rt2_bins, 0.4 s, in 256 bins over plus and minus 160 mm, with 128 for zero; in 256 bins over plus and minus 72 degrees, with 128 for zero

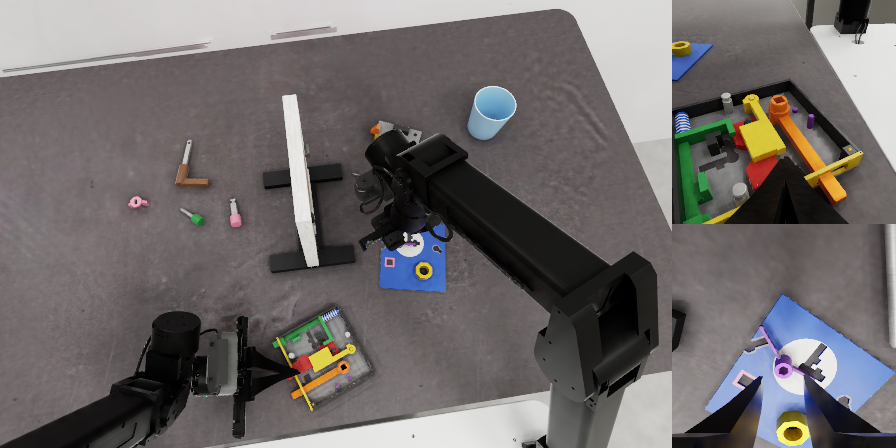R 374 -146 49, 0 0 -100, 38 -93 0, 25. L 180 69 33, -9 -93 -34, -100 10 1, 0. Camera 149 -6 747, 35 -4 -94, -14 -99 -1

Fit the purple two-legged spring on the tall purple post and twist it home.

0 126 128 108 126 128 127 179 128 130 116 130 128 132 255
